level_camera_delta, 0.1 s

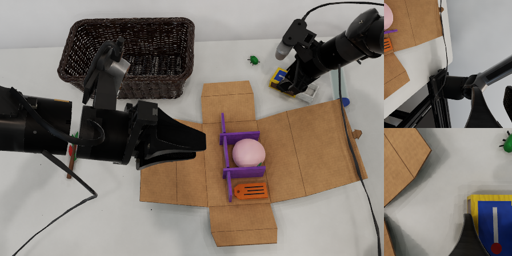R 189 597 472, -41 88 26, 54 0 84, 44. L -20 346 179, 91 41 6, 41 -90 -10, 24. Camera 625, -4 86 50, 100 5 0

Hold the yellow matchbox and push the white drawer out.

R500500500500500500498 L500500500500500500499
